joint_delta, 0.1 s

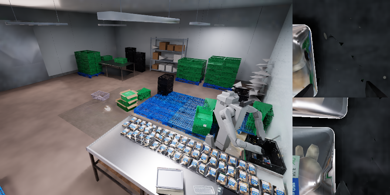R joints -45 -10 89 66 -92 -47 -33, 499 146 -80, 9 19 -98, 59 -80 -10, 0. L joints 26 64 -73 -94 -40 -18 48, 359 338 -80, -7 -13 -99, -57 82 -7, 53. Torso joints -222. Base. Camera 958 -2044 1727, -79 42 -45, 47 88 0

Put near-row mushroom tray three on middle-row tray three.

R482475487570429481426500 L513541514438531506535501 B500500500
